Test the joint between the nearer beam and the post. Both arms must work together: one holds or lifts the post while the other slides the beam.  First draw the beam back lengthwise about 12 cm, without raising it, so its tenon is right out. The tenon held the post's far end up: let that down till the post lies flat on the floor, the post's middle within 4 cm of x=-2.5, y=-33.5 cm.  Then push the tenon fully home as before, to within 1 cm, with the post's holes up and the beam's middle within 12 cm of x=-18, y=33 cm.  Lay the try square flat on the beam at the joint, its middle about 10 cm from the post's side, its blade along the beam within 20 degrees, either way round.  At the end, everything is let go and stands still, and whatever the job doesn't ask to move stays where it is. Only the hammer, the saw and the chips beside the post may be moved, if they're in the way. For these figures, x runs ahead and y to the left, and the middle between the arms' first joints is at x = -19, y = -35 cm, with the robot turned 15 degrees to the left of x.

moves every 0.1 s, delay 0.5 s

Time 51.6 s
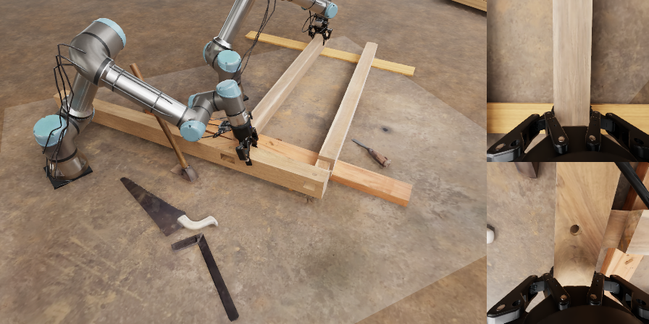C545 R509733483531594484537503593073 L616739744502600502411501545064

L499502493
L498502493
L498501493
L498501492
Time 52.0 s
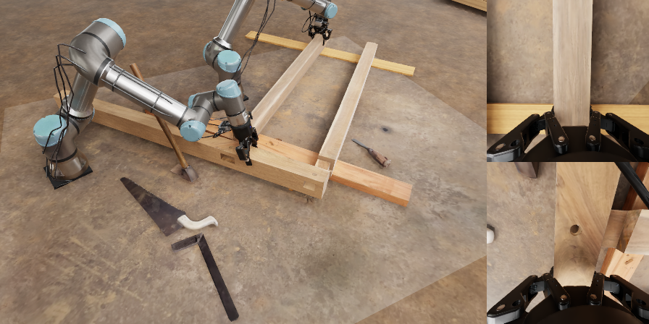C545 R509733483531594484537503593073 L615739743502600502411501545064

L499501492
L499502492
L499502493
L499502493
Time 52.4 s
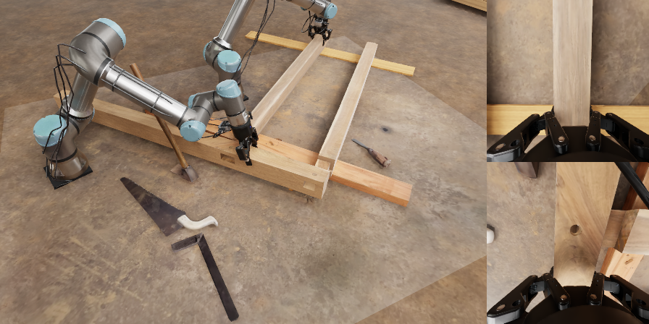C545 R509733483531594484537503593073 L615739742502600502411501545064

L499502493
L499502493
L499502493
L498502493
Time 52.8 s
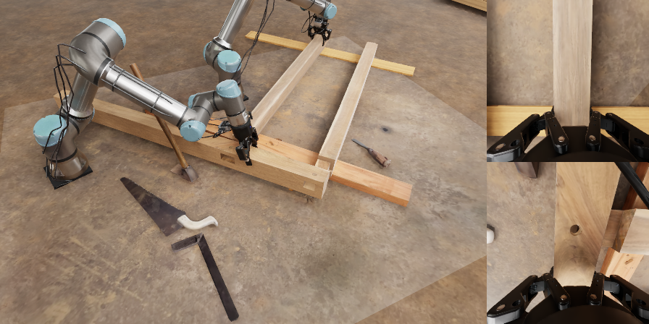C545 R509733483531594484537503593073 L615739741502600502411501545064

L498502492
L498502492
L498502492
L499502492
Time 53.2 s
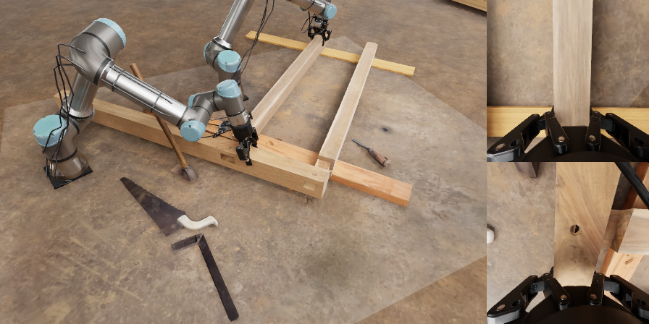C545 R509733483531594484537503593073 L614739741502600502411501545064

L499502492
L499502492
L499502492
L498503492
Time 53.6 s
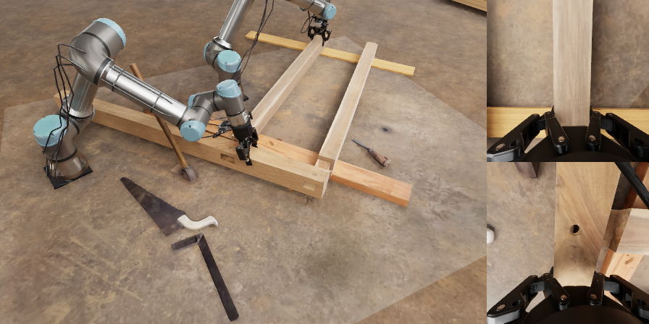C545 R509733483531594484537503593073 L614739740502600502411501545064

L498503492
L498503492
L498503492
L498503491
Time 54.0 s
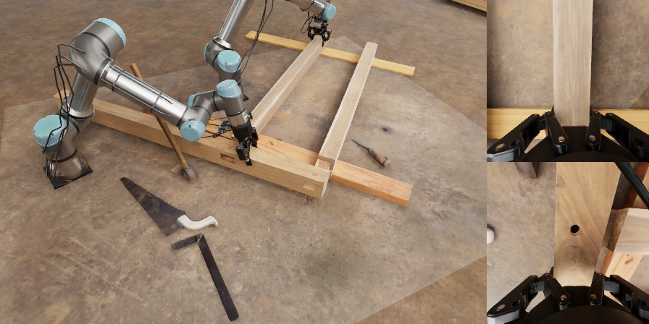C545 R509733483531594484537503593073 L614739739502600502411501545064

L498503491
L498503491
L498503491
L498503491
